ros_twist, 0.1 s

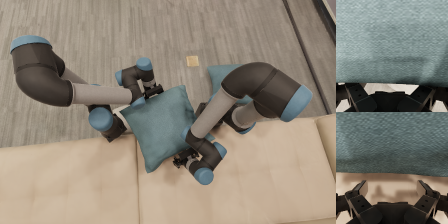R -234 -84 460, 42 21 -88, 33 -94 -7, 85. L 124 38 490, -33 -5 -94, -34 94 7, 85. Camera -294 10 1534, 30 -5 -95, -15 -99 0

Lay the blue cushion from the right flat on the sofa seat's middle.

right_twist: {linear: {x: -0.043, y: -0.024, z: -0.006}, angular: {x: 0.08, y: -0.06, z: 0.05}}
right_gripper: {position: 0.085}
left_twist: {linear: {x: -0.055, y: 0.001, z: 0.019}, angular: {x: 0.08, y: -0.10, z: 0.05}}
left_gripper: {position: 0.085}
